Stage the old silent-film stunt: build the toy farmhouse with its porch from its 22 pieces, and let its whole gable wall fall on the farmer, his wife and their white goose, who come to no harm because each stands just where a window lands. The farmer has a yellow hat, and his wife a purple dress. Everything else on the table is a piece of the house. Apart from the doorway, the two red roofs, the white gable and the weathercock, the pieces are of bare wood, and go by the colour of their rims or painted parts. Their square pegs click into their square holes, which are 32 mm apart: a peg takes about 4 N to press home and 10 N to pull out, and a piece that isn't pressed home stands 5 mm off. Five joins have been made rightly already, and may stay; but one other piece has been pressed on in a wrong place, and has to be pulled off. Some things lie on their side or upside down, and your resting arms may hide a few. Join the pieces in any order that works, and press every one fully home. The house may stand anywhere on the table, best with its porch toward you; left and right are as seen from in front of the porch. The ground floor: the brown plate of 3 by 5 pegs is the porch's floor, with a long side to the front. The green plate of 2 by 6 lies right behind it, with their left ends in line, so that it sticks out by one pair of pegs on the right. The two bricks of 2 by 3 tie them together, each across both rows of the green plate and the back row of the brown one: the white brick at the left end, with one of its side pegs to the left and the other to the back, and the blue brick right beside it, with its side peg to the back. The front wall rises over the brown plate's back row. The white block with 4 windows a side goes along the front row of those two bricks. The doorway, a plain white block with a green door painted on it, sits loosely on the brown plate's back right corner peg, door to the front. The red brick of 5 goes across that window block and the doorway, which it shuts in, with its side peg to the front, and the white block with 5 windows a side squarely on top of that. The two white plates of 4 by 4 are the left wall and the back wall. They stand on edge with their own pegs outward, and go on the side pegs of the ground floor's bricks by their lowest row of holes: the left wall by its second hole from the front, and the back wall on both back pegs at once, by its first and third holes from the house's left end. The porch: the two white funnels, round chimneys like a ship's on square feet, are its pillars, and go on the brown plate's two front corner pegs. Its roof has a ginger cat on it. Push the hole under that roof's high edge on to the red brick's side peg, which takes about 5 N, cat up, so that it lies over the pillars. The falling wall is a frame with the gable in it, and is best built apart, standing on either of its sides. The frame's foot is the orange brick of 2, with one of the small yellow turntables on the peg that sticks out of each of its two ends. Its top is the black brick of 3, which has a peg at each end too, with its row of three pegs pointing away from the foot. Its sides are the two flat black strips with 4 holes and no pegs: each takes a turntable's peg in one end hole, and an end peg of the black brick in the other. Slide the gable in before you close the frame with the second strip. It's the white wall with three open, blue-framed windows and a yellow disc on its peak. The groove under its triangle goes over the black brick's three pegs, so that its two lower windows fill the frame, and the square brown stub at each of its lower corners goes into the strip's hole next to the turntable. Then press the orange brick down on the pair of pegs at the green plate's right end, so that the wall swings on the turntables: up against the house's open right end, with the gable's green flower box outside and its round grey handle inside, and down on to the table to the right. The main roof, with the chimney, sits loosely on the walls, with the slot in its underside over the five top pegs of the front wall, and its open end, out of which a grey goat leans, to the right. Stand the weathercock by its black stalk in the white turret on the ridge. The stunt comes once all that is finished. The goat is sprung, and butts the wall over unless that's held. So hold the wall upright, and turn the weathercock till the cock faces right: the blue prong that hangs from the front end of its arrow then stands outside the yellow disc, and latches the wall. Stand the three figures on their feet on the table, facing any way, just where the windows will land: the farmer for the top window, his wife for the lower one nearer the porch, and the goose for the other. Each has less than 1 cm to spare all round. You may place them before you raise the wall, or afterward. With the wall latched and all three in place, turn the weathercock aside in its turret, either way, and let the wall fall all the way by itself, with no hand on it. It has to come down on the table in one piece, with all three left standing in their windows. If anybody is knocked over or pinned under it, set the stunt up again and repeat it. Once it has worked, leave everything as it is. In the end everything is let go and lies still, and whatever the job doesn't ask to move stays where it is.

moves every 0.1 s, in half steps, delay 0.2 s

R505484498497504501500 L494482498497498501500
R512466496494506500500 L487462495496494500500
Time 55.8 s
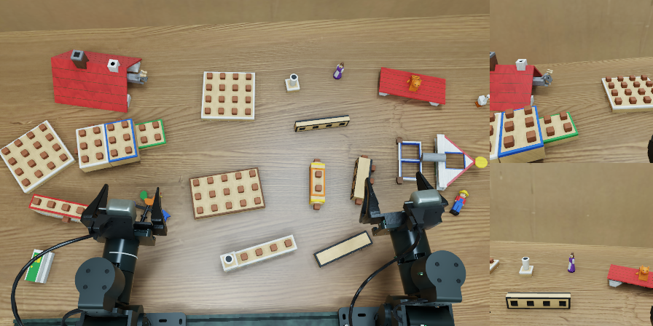C570 R566671306488503599599499512092 L448676302506511599600504494092

R517456496482510501494 L474448494485490500493
R519446497474510500494 L462434493478484500493
R522454498459514500489 L447436493464478498489
R529456499448518500492 L441436491456476497492
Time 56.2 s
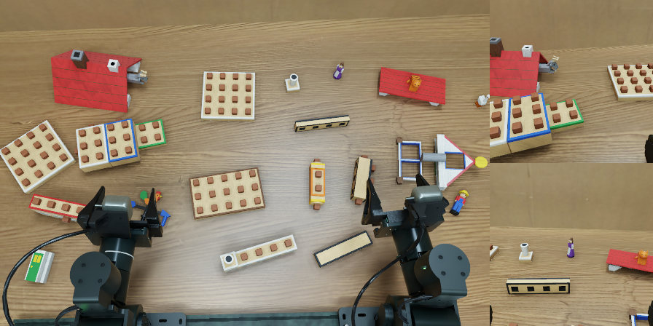C570 R566672305489515598599501511088 L445676301501522598600503498087

R532452501445520497489 L437430491452476495489
R534450501447520497493 L438428492453478493492
R533454503454518496492 L446434495460482492491
R531456504463516495495 L455440499468486493495
